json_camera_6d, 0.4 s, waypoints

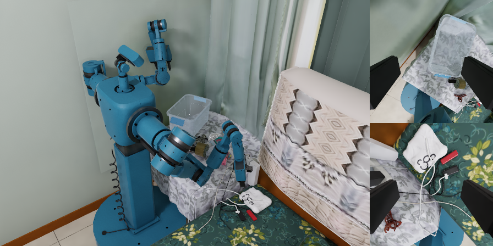R 287 276 1625, 21 72 66, -10 69 -72, 72. L -133 -346 2055, 21 68 70, 96 0 -29, 72. Camera 1314, 0 -83 -56
{"right": {"position": [0.287, 0.276, 1.625], "rotation": [0.973, -0.081, -0.216, -0.102, 0.689, -0.717], "gripper": 0.072}, "left": {"position": [-0.133, -0.346, 2.055], "rotation": [0.201, -0.731, 0.652, 0.956, 0.002, -0.293], "gripper": 0.072}}

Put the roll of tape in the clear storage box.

{"right": {"position": [0.286, 0.277, 1.625], "rotation": [0.973, -0.081, -0.216, -0.102, 0.689, -0.717], "gripper": 0.072}, "left": {"position": [-0.130, -0.346, 2.060], "rotation": [0.190, -0.715, 0.673, 0.963, 0.002, -0.269], "gripper": 0.072}}
